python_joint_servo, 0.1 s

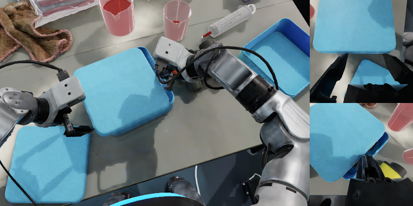R joints -65 -52 48 17 46 40 39, 386 -90 85, 37 59 -71, 85 -53 1, 0. L joints -90 67 -89 5 -60 26 -49, 319 106 97, 10 -56 -82, -97 -24 4, 81. Camera 87 -9 667, 36 -8 -93, -23 -97 0
right.servo_j([-1.129, -0.905, 0.846, 0.298, 0.796, 0.702, 0.686])
right.gripper.move(0.000)
left.servo_j([-1.565, 1.177, -1.545, 0.090, -1.042, 0.460, -0.853])
left.gripper.move(0.081)

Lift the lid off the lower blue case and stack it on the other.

right.servo_j([-1.039, -0.892, 0.755, -0.019, 0.959, 0.821, 0.468])
left.servo_j([-1.543, 1.318, -1.548, -0.047, -1.002, 0.368, -0.876])
left.gripper.move(0.082)
